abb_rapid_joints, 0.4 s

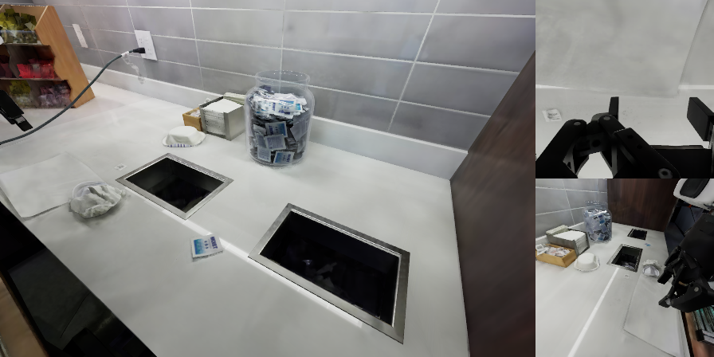R joints 15 -24 28 -154 10 141 30, 323 274 150, 15 3 -99, -8 100 2, 66. Camera 236 -565 400, 67 43 -61, 56 -83 3
MoveAbsJ [14.8,-24.5,28.5,-154.3,9.8,140.8,29.7], vmax, fine, tool0;
g_MoveTo 66.4;

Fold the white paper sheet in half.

MoveAbsJ [12.5,-13.2,35.1,-148.7,6.9,142.2,40.7], vmax, fine, tool0;
g_MoveTo 55.8;
